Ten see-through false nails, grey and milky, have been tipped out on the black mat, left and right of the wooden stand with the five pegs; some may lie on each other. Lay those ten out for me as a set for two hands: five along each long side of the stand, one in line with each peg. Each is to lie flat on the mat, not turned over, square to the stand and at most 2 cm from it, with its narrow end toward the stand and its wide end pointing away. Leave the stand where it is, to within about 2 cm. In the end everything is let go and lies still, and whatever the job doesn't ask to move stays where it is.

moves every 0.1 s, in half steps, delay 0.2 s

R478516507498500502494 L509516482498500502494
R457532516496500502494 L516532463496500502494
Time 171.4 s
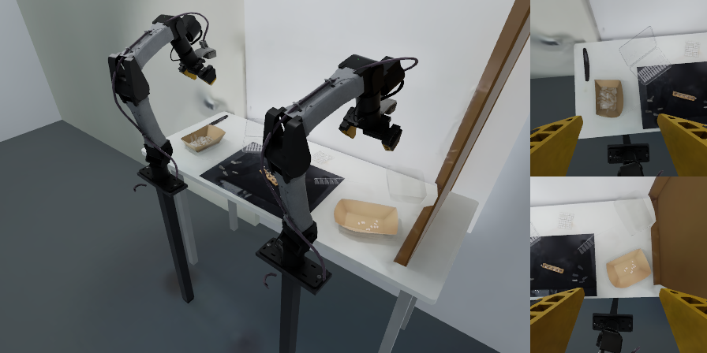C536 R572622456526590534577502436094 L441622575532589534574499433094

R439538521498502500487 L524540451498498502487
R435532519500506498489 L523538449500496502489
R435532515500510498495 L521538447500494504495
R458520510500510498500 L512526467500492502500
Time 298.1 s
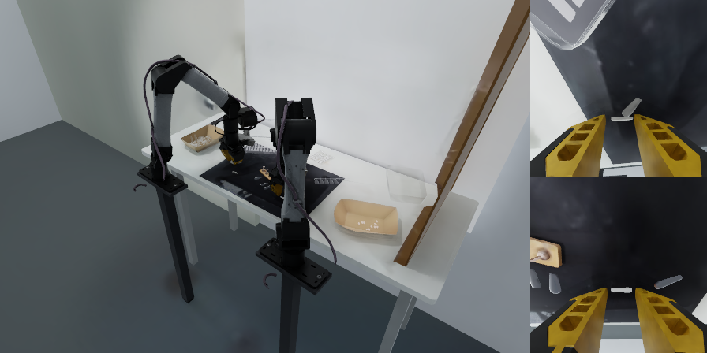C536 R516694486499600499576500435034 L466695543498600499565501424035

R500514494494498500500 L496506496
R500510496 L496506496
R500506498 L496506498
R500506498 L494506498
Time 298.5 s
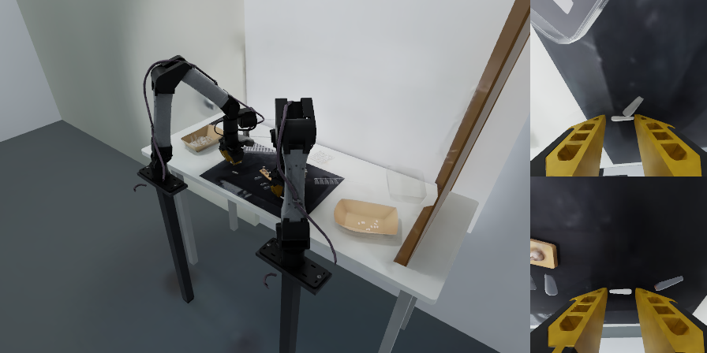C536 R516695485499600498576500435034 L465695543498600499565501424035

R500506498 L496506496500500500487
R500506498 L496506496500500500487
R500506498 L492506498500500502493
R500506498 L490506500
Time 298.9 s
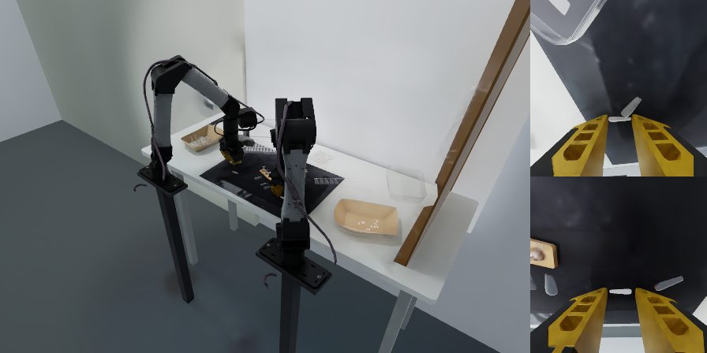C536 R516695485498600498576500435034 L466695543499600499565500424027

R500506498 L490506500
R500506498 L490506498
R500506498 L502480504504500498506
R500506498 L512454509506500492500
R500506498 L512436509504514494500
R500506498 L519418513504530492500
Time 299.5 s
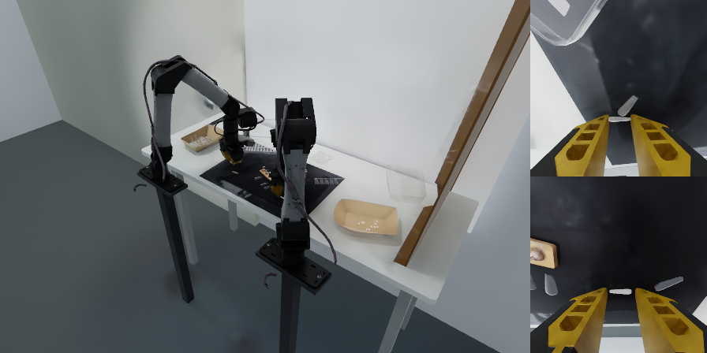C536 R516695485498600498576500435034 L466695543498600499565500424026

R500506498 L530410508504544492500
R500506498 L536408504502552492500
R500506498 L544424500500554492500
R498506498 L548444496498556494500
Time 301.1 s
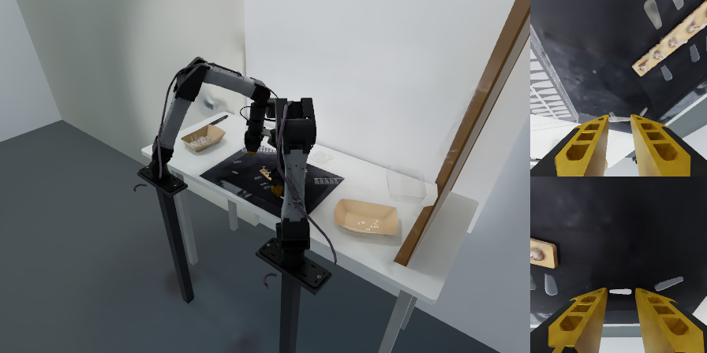C536 R516695485498600498576500435034 L488682539488599494481491402026

R500506498 L557492473482556495500
R500506498 L555494473482556495500
R500506498 L551498473482556493500
R500506498 L549502474482556493500
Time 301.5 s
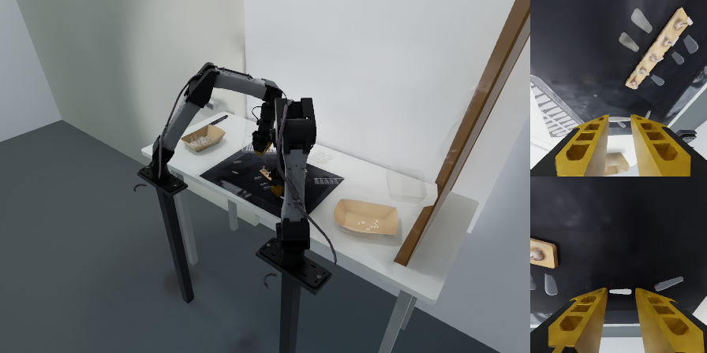C536 R516695485498600498576500435034 L497682537485598491457486411026

R500506498 L543512474480556493500
R500506498 L537520476480554493500
R500506498 L525518479484542495500
R500506498 L515516481484536497500
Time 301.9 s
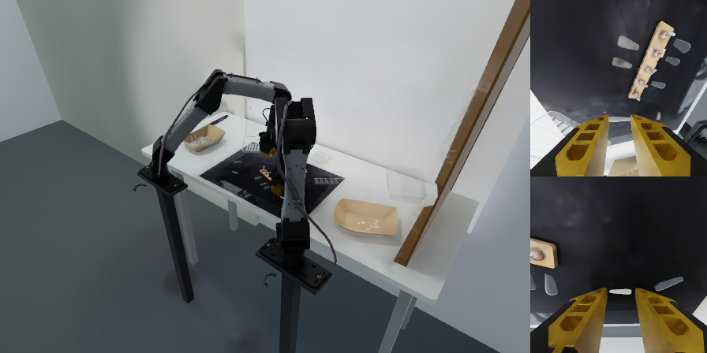C536 R516695485498600498576500435034 L504684535484598489435481426026

R500506498 L509512482486530495500
R500506498 L507514484486526495500
R500506498 L503514484486524497500
R500506498 L501520484488522499500
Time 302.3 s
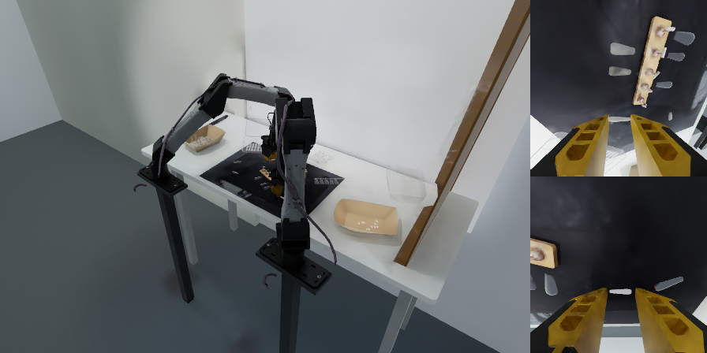C536 R516695485498600498576500435034 L505687535482598488424479439026

R500506498 L501520484488518501500
R500506498 L499522486490512500500
R500506498 L499522486490508500500
R500506498 L501516486490506498500
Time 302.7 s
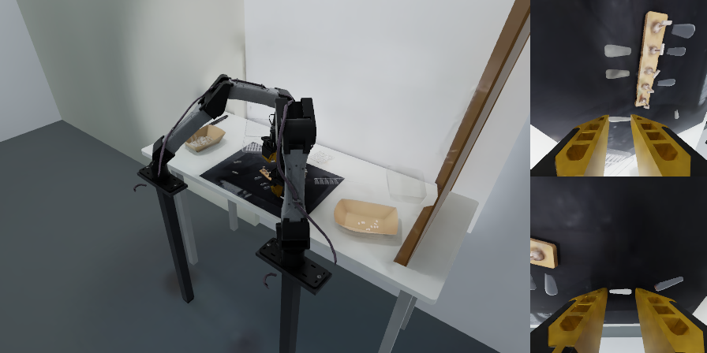C536 R516695485498600498576500435034 L505689535482597487419478446026

R500506498 L499510484490504500500
R500506498 L499508486492504500500
R500506498 L499506486492502500500
R500506498 L499506486492502500500
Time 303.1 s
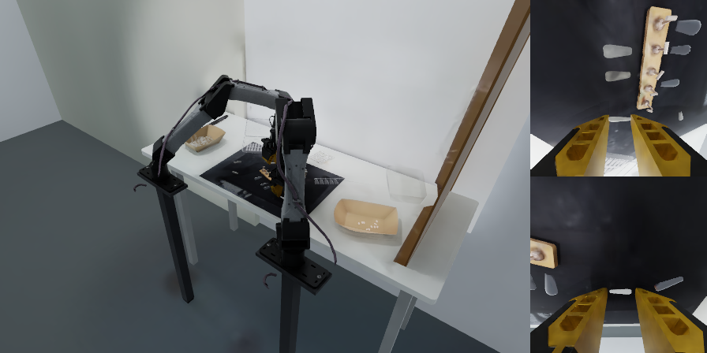C536 R516695485498600498576500435034 L506691534482597487418478448026

R500506498 L499506486492502500500
R500506498 L499506486492502500500
R500506498 L499506486492502500500
R500506498 L501506488492502500500
R498506498 L502504490
R500506498 L502502494
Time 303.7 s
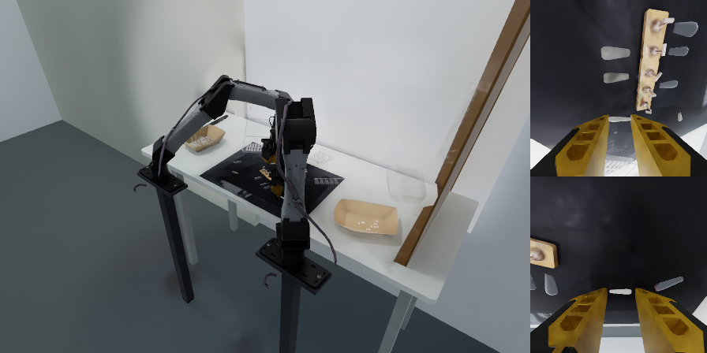C536 R516695485498600498576500435034 L505691534481597485418477448026

R500506498 L502498496
R500506498 L502498498
R500506498 L502498498
R500506498
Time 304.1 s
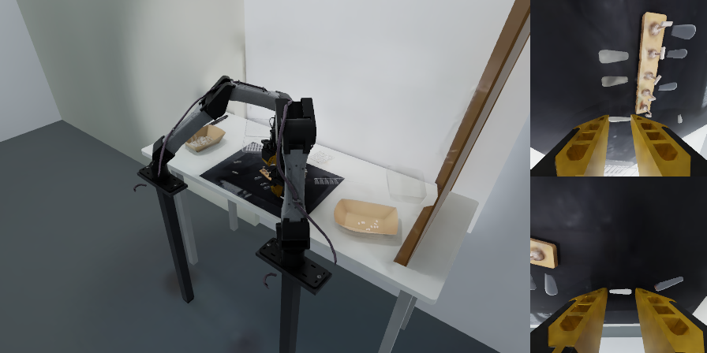C536 R516695485498600498576500435034 L505692533481597484418475449026

R500506498
R500506498
R500506498
R500506498
R500506498
R500506498
R500506498 L502500498
R500506498 L502500496
R500506498 L500506496
R500506498 L500512496
R500506498 L498512498
R500506498 L496508498
R500506498 L496506500
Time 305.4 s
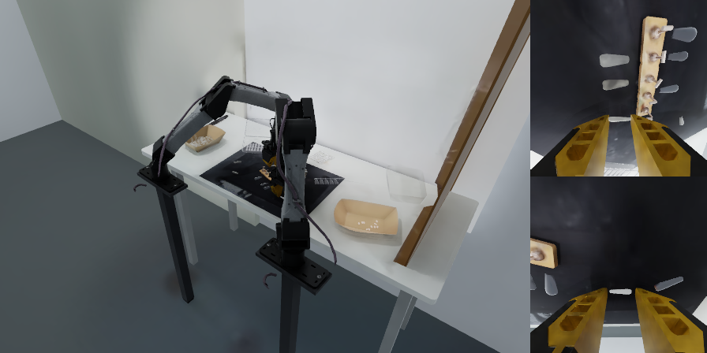C536 R516695485498600498576500435034 L506693532482597483417476449026

R500506498 L496506500
R500506498 L496506498
R498506498 L496506500
R500506498 L496504500
R500506498 L498504500
R500506498 L496504500
R500506498 L498504498
R500506498 L498504498
R500506498 L498504500
R500506498 L498504500
R500506498 L496504500
R500506498 L498502500
R500506498 L498502500
R500506498 L498504500
R500506498
R500506498
R500506498
R500506498
R500506498
R500506498 L496502500
R500506498
R500506498
R500506498
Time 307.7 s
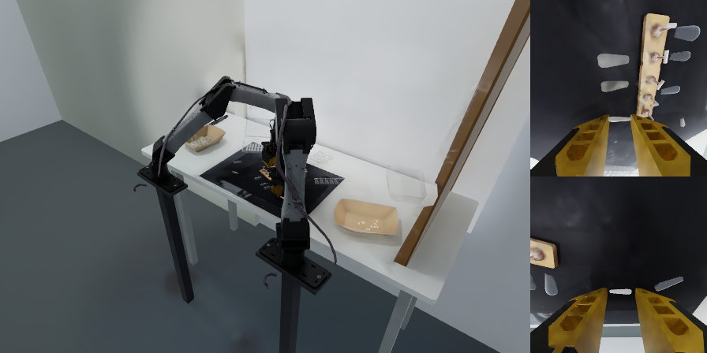C536 R516695485498600498576500435034 L505694532481597483417475450026

R500506498
R498506498498502498488 L500498500502498500514
R500506498498502498488 L500498500502498498506
R502506496496502498494
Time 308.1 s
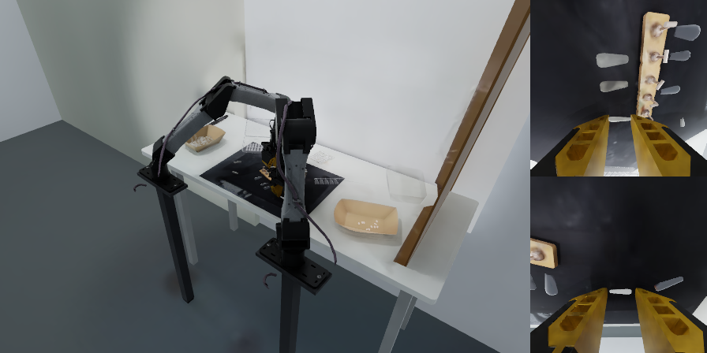C536 R516695486498600498576500435031 L505694532481597483417475450028

R502506496 L500494500
R502506496 L498494498
R502506498 L498494500
R502506498498500498507 L498494500
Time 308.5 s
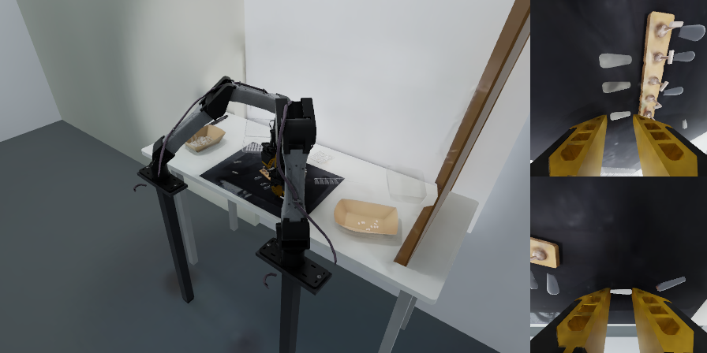C536 R515695486497600498576501435026 L506694532482597484417476449032

R502506498 L506472502502500496500
R502506496 L514452503502500492500
R502506496 L518434503506484492500
R502506496 L518418503510470492500
R502480508502502498500 L504412502512456495507
R503454520508502498500 L496404502514450495507
R503436524510502498500 L488410503516446493500
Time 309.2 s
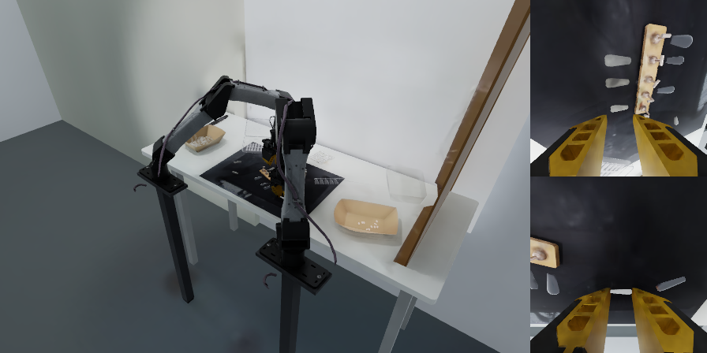C536 R515695486497600498576501435026 L506690532482597484422476443033

R503420530514500497500 L486420503518446491500
R509408526514490499500 L474444501516444495500
R515398523514478501500 L470466501516444497500
R519414527514470503500 L464478502516444501500
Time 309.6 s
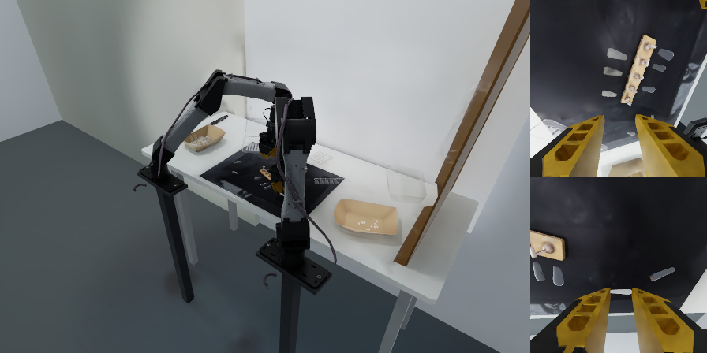C536 R515690485498600494577498436026 L503681531485598484439478424038

R519434527512464505500 L462476502518444501500
R515458523510460505500 L462474504518444499500
R513472523508460506500 L462472506520444497500
R511482523506458506500 L460472506518444497500
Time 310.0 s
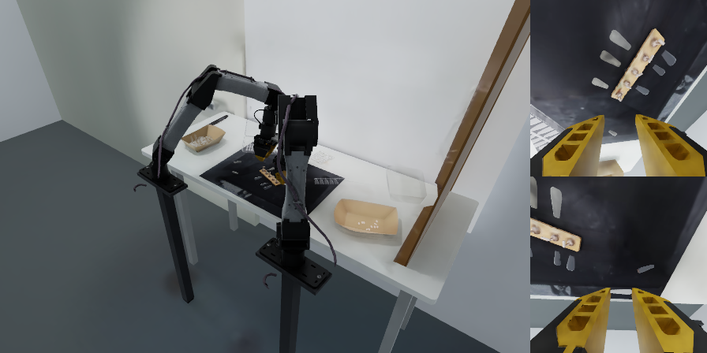C536 R519681487497600494584500446026 L497683530485598485462480410038

R511490525504458508500 L460474506518444497500
R509494528502458508500 L460476506518444497500
R507494530502458508500 L460478506518444497500
R504492534504458508500 L460478506518444497500
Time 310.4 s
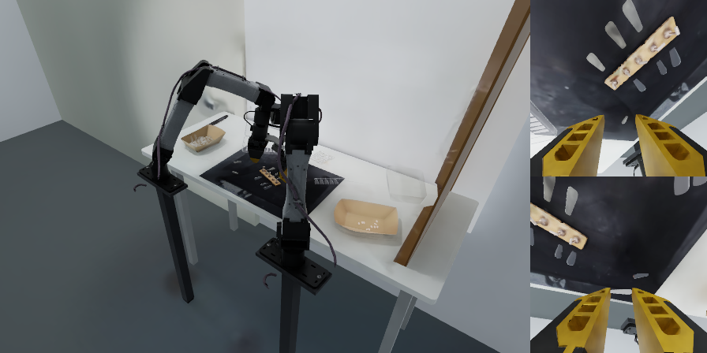C536 R522680489494600494593503463026 L489683528487598486488485402038

R502492536504460510500 L462476506518444495500
R500490538504460510500 L464474508520444495500
R498486542506460510500 L466474508520444495500
R496484546506460510500 L468476508518444495500
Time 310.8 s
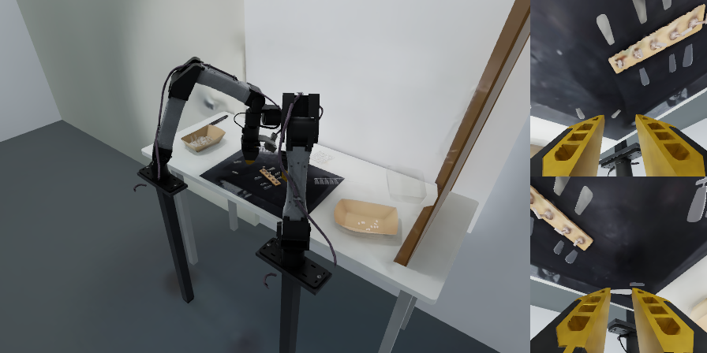C536 R523682493491599490598507482026 L482683527489599488515490402038

R494484548508460510500 L468478510518444493500
R492486548508460510500 L468478510518442493500
R488486547507462512500 L468478510518442493500
R486486549507462512500 L472484509518442493500
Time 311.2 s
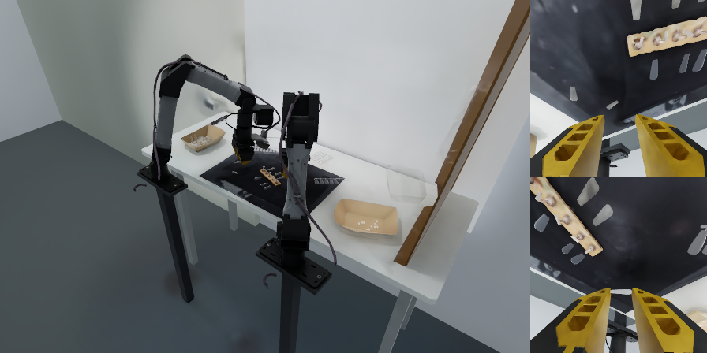C536 R523682499489599488599511501026 L476683526491599491540495408038

R482486549509460512500 L475490511516442493500
R480490547509460512500 L477508511516442495500
R478494547509460512500 L479522511516444495500
R476506545509462512500 L487532513516444495500
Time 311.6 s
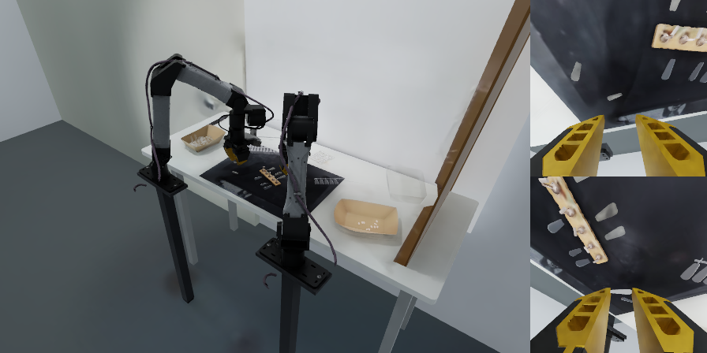C536 R522682505486598486597516518026 L471683525494600493563498423038

R474514539509464512500 L493530514514448495500
R473512529506470510500 L497520514514458495500
R477512521506474510500 L497508514512472497500
R481510519508476508500 L499502514512484499500
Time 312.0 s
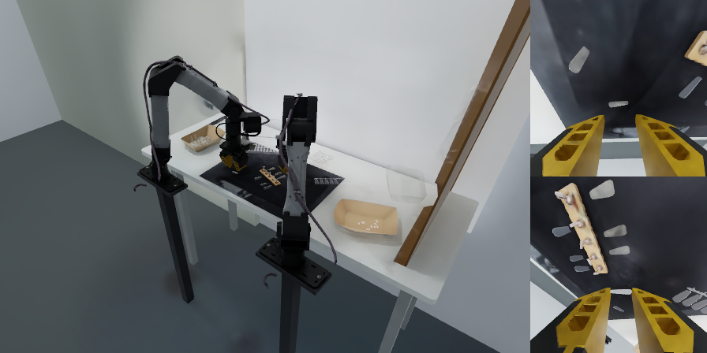C536 R521685510484597485592521534026 L469691525497600495581499441038

R483508515508480508500 L501498516510490498500
R485508513508482508500 L501498514510494498500
R484510507504484508500 L499500514510496500500
R486512501502486506500 L501498514510498500500
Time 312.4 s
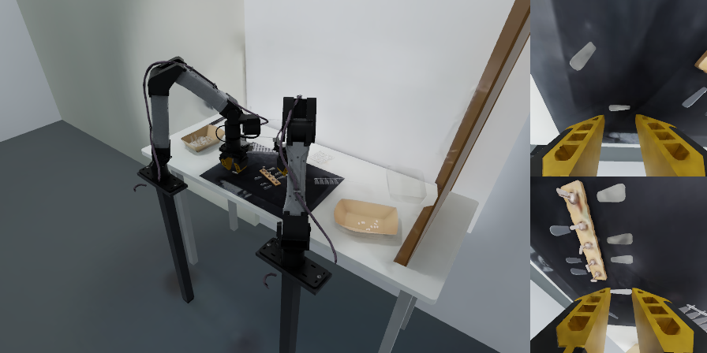C536 R520688512482597485587523544026 L469692525498600496585499448038

R486516499500490504500 L501496514510498500500
R486516499500494504500 L501496514510498500500
R486512499 L501496514510498500500
R486506499 L499496514510500500500
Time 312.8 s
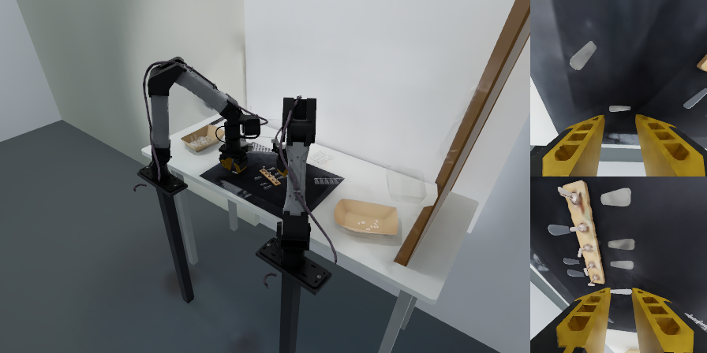C536 R520690513482597485584523549026 L469693525498600496586499449038

R488502499 L501496514510500500500
R488502501 L499496514510500500500
R488500501 L501496514510498500500
R486500501 L501496516510498500500
R488500501 L501496514510500500500
R488500501 L501496514510500500500
R488500501 L501496516510500500500
R488500501 L501496516510498500500
R488500501 L501496514510498500500
R488500501 L501496514510498500500
R490500500 L499496516510500500500
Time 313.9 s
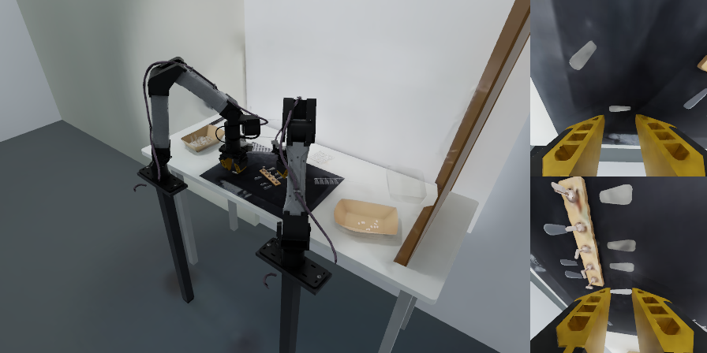C536 R520691513481597485584524549026 L469693525498600496586499449038

R492500500 L501496514510500500500
L501496514510500500500
L499496514510498500500
L501496516510498500500
